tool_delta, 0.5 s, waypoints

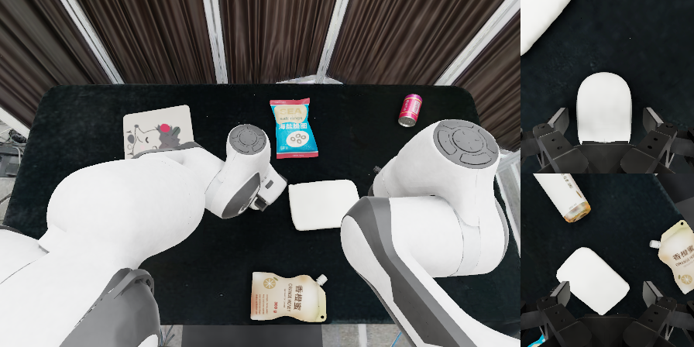R 229 641 160, 0 100 0, -65 0 -76, 85. L -18 848 269, 0 100 0, -64 -1 -77, 85. Camera 864, 1 93 36, 100 -1 0

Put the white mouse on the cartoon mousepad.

R500500500500500500501 L501498501500500500447
